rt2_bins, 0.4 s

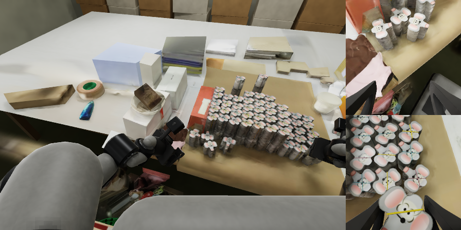R 394 -457 116, 57 -29 -77, -46 -89 0, 48. L 402 52 122, 39 -59 -70, -83 -56 1, 67. Base. Camera 63 60 645, 69 1 -72, 0 -100 -1

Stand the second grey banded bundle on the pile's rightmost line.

0 198 86 127 130 130 158 159 128 128 128 128 128 128 63 128 128 128
